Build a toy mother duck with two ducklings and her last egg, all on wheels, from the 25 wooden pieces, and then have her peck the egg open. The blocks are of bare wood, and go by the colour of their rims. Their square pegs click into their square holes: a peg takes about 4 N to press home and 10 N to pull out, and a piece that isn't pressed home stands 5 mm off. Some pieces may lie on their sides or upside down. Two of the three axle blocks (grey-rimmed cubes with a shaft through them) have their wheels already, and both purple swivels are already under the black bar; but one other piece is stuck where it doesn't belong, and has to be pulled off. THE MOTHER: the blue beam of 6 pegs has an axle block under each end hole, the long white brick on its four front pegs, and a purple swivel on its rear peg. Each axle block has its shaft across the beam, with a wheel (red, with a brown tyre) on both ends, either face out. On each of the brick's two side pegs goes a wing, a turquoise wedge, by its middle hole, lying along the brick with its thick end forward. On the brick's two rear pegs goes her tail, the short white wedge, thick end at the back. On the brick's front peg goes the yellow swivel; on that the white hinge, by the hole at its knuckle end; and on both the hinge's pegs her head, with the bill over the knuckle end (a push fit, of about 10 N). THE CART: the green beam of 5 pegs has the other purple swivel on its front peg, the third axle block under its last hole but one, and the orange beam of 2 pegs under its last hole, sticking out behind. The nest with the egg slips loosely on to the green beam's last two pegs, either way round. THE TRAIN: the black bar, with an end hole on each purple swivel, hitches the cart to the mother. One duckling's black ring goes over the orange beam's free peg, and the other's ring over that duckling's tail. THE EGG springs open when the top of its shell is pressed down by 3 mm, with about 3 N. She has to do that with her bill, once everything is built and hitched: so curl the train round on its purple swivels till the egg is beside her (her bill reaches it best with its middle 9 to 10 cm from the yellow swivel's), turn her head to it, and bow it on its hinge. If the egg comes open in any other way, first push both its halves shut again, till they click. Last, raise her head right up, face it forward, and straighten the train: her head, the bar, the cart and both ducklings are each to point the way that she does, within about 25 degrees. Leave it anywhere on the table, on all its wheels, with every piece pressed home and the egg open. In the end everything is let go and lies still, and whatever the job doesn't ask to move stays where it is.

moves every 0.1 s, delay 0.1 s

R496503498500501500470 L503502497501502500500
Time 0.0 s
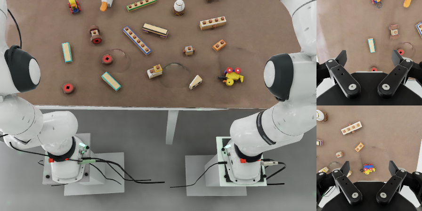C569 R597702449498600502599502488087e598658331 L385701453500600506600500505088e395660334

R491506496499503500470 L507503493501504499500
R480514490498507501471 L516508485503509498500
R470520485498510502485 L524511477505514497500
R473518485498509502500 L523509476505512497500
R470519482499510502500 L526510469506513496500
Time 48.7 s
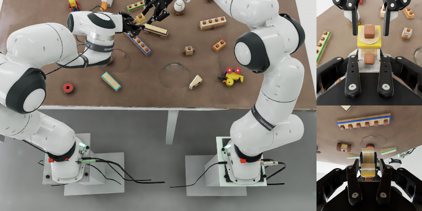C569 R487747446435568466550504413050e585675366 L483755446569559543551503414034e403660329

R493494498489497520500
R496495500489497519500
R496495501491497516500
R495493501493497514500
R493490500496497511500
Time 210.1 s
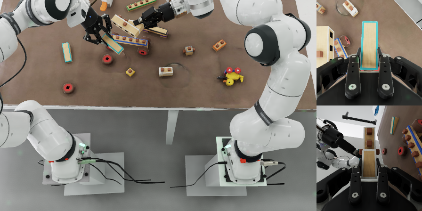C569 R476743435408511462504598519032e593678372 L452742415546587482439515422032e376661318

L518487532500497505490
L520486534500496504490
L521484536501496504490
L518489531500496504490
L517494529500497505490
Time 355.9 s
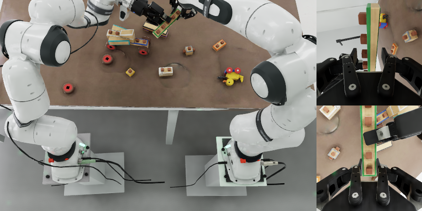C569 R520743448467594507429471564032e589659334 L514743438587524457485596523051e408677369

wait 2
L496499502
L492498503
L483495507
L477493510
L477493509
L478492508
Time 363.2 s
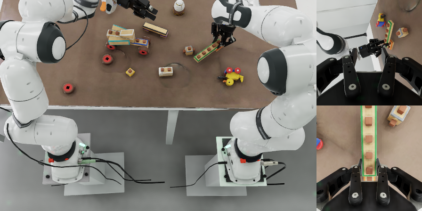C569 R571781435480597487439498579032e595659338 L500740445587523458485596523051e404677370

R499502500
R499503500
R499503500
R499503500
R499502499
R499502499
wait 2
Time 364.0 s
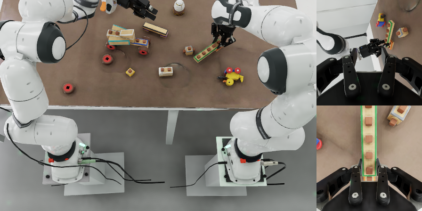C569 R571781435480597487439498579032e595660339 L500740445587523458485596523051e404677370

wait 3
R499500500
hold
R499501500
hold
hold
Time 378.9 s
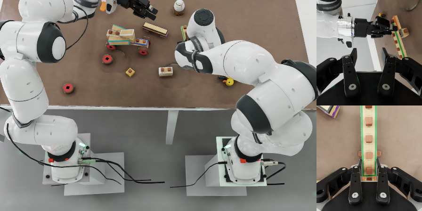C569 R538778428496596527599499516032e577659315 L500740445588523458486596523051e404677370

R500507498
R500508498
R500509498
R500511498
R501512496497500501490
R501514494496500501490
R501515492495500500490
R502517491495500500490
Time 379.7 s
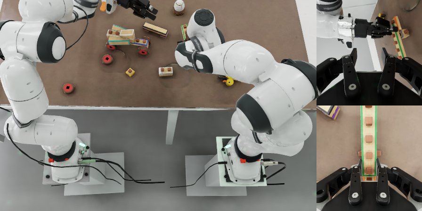C569 R538778429496596527599499516032e577659316 L500740445588523458486596523051e404677370

R502519489494500500490
R502520488494500501490
R503522487493500501490
R503524486493500501490
R503524486493500501490
R503524486493500501490
R503524486493500501490
R503524486493500501490
R503524486493500501490
R503524486493500501490
R503524486493500501490
R503524486493500501490
R503524486493500501490
R503524486493500501490
R503519488494500501490
R502514490495500501490
R502510492496500500490
R501505494497500500490
R501500496499500500490
R500496498
R500496498
R500496498
R500496498
R500496498
R500496498
R499496498
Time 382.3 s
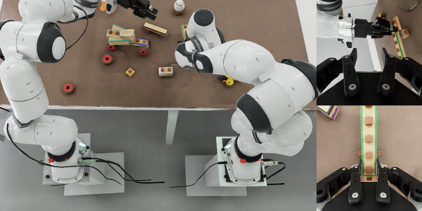C569 R539778429497596527599499516032e577659316 L500740445588523458486596523051e404677370

R499497498
R500498499
hold
hold
hold
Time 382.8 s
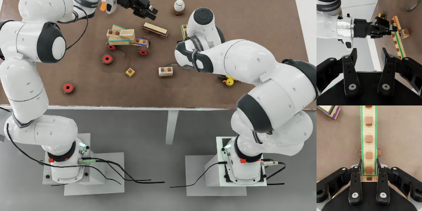C569 R538778428496596526599499516032e578659316 L500740445588523458486596523051e404677370

hold
R502499500499500500490
R502498500
R502498501498500500490
R502498502498501500490
R502499501497501500490
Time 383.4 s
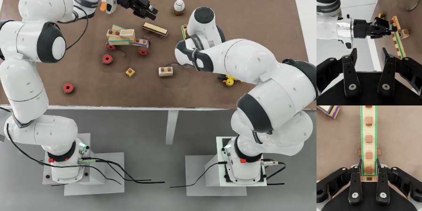C569 R539777428496597525599500516032e578659316 L500740445588523458486596523051e404677370

R501499501
hold
R500501502
R500502502
R501502502
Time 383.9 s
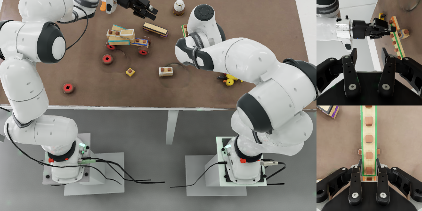C569 R539777428497597523599500516032e578659316 L500740445588523458486596523051e404677370

R500502502
R499502501
R498502501
R497502500
R497502500
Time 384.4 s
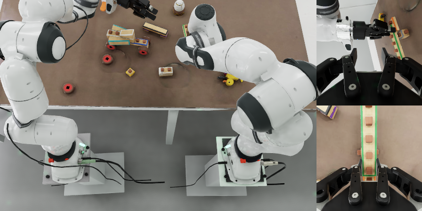C569 R540777428497597523599500515032e578659316 L500740445588523458486596523051e404677370

R498502500
hold
hold
hold
hold
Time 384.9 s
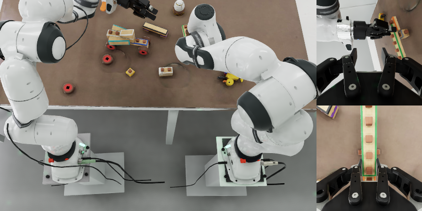C569 R539777428496597523599500515032e578659317 L500740445588523458486596523051e404677370

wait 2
R500500501
R500500502
R500501502
R501501502
R501501501
R500501501
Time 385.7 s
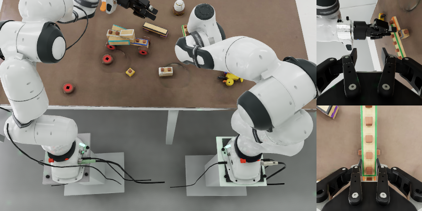C569 R539777429496597522599500516032e578659317 L500740445588523458486596523051e404677370

R500502501
R500502501
R500502501
R499502501
R499501501
R499501501
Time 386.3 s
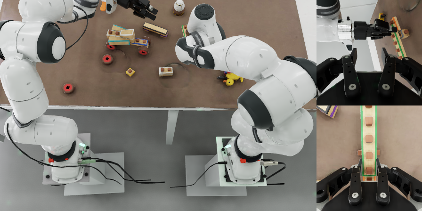C569 R539778429496597522599500516032e578659318 L500740445588523458486596523051e404677370

R500501500
R501502500
R501502500
R501503500
R501504499
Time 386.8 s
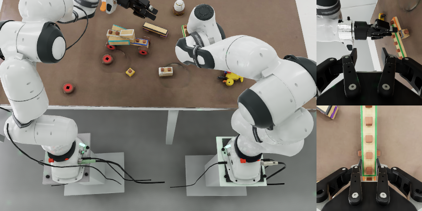C569 R539778429496597523599500515032e579659318 L500740445588523458486596523051e404677370

R501504499
R501504499
R501504499
R502504499
R502503499
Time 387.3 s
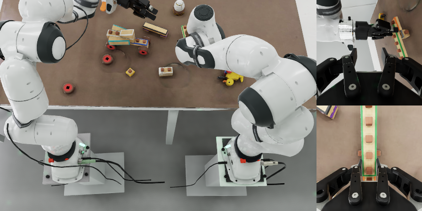C569 R538779429496597523599500515032e579659319 L500740445588523458486596523051e404677370

R502502499
R502502498
R502502498
R502502498
R502502498
R502502498
R501501499
hold
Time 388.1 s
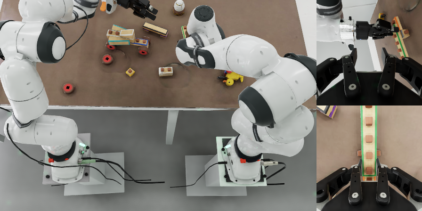C569 R539779429496597523599500515032e579659320 L500740445588523458486596523051e404677370

hold
R501502498
R502505496
R502507495499500500490
R502509494
R502510492
R503512491497500499490
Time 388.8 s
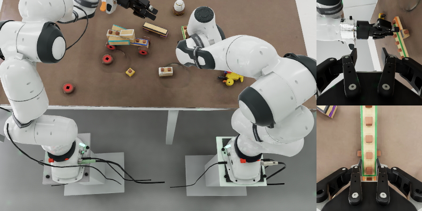C569 R539780429496597524599500516032e579659320 L500740445588523458486596523051e404677370

R503514490496500499490
R503515489496500500490
R503513491496500500490
R503513491496500500490
R503513491496500500490
R503513491496500500490
R503513491496500500490
R503513491496500500490
R503513491496500500490
R503513491496500500490
R502505495498500500490
R501498500501500500490
R501498500
hold
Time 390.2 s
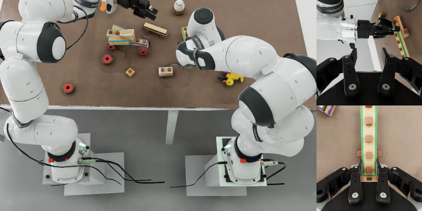C569 R539781428497597524599500516032e579659320 L500740445588523458486596523051e404677370

R501498500501500500524
R501498499501500500524
R501498499501500499524
R501498499500500499519
R500498499500500499508
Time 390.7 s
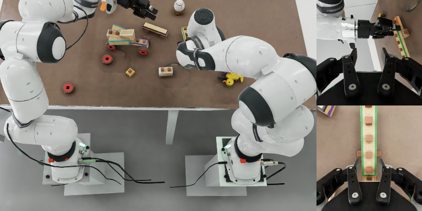C569 R539781429496597524599500516052e579659320 L500740445588523458486596523051e404677370

R500498499
R501498499
R501498499
R502498500
R502498500
R502499499
hold
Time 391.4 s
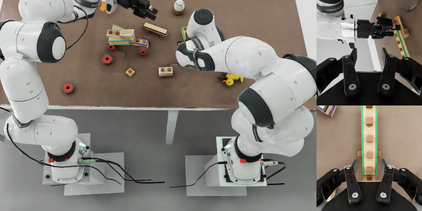C569 R539781429497597525599499516056e579659319 L500740445588523458486596523051e404677370

R501496498
R501493498
R500483496
R499474494
R498465494
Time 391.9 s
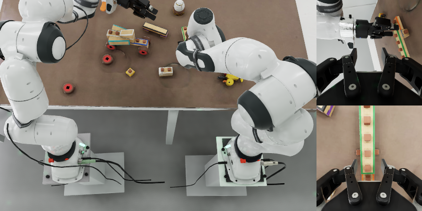C569 R540779428498597524599498515056e578659316 L500740445588523458486596523051e404677370

R497459495
R495464505
R494471515501498502500
R491487527500497503500
R491499533499497504500
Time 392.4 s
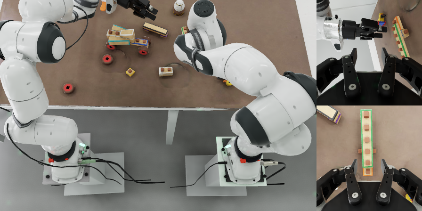C569 R540766428500596527599496514056e576660308 L500740445588523458486596523051e404677370

R493507535498497503500
R491511531497497504500
R487513529497498505500
R486513527498498505500
R485513525499499505500
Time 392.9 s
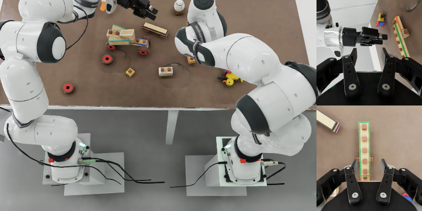C569 R540766436501596527599495516056e578659315 L500740445588523458486596523051e404677370

R486511523499499505500
R486510521499499506500
R487508519499498506500
R488509518499498505500
R488511517499499505500
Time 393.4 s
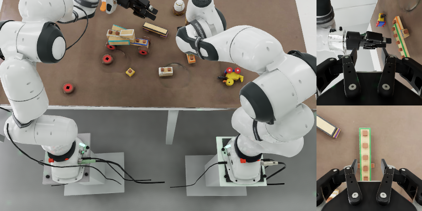C569 R539768440500596528599495516056e581659322 L500740445588523458486596523051e404677370

R488511516499499505500
R488509514499499506500
R488507513499499506500
R489504511499499506500
R489503511499499505500
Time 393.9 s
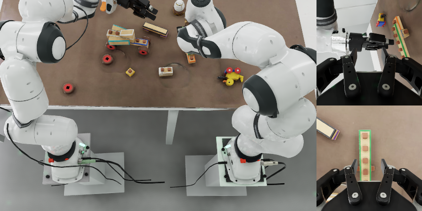C569 R539770442500596527599495516056e583659326 L500740445588523458486596523051e404677370

R490503510499499505500
R490504510499499505500
R491505508499499505500
R494506506498499504500
R496505503498499503500
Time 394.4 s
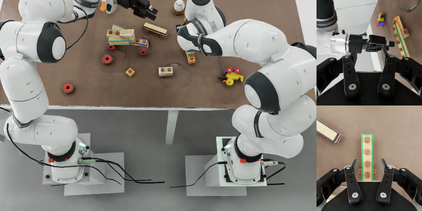C569 R537770444498596528599498516056e584659329 L500740445588523458486596523051e404677370

R498504500
R499501499
R500500498
R501499498
R502498498
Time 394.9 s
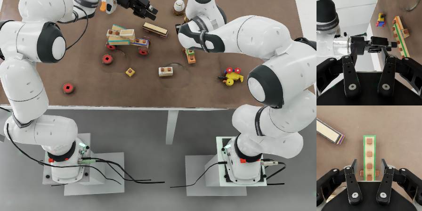C569 R536771445494596526599501517056e587659332 L500740445588523458486596523051e404677370

R502498498
R503498499
R503498499
R503498499
R503498499
R503498499
R503499499
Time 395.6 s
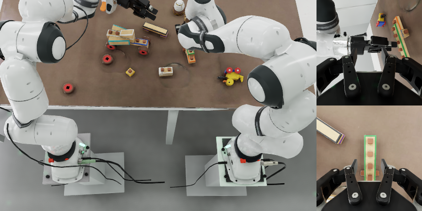C569 R536771445495596526598501517056e586659332 L500740445588523458486596523051e404677370

R503500498
R502501498
R502502497
R502502497
R501502498
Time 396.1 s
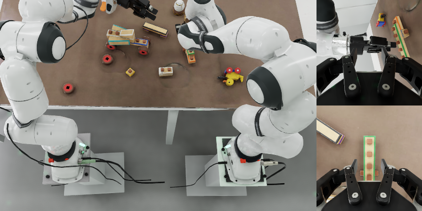C569 R536770445495596527598500517056e586659331 L500740445588523458486596523051e404677370

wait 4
R499503500
R499506501
R499513504
R498518506
R496519507499501501500
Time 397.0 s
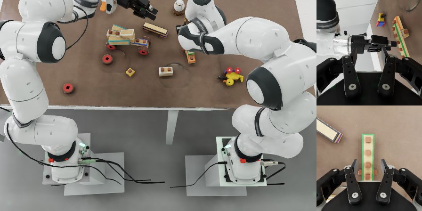C569 R538772444498596527598497518056e586659332 L500740445588523458486596523051e404677370

R493521508498501503500
R490520509498501505500
R489518510499501506500
R487516511499500506500
R487514510499500505500
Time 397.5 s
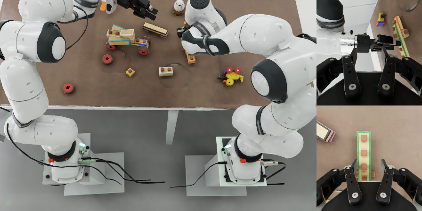C569 R539777444500596526598495517056e589660337 L500740445588523458486596523051e404677370

R486514510499500505500
R486513510499500505500
R486511510500500505500
R487508510500500505500
R487506509500501505500
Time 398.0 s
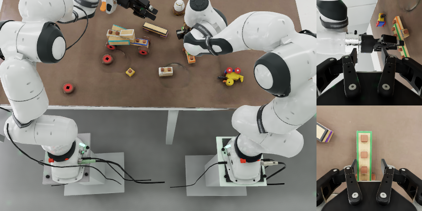C569 R539780445500597526598495517056e592660341 L500740445588523458486596523051e404677370

R487504509500501505500
R487503509500501505500
R488503509500500505500
R490505507499500504500
R492506504498500504500
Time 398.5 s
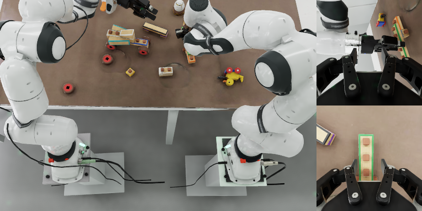C569 R538780446499596527599497517056e593661342 L500740445588523458486596523051e404677370

R495506502498500503500
R497504501499500502460
R500501500500500500460
R502499499500500499460
R502497499501500499460
